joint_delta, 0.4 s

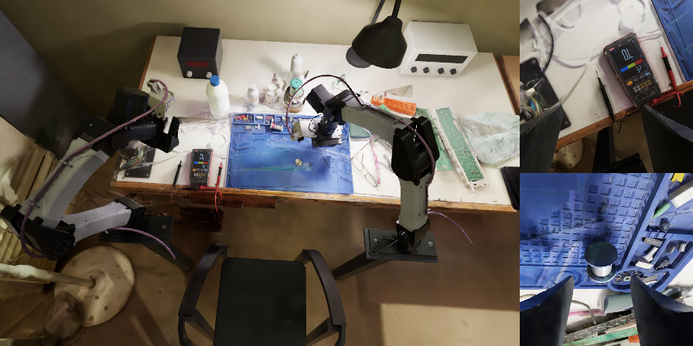R joints 39 121 96 -58 3 -64, 351 -199 53, 14 4 -99, 97 22 14, 55. L joints -25 56 62 -54 0 0, 224 324 212, 61 -28 -74, -42 -91 0, 75. Camera -238 25 984, 42 2 -91, 6 -100 1

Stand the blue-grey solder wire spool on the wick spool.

R488518481528497496499 L500500500500500500499
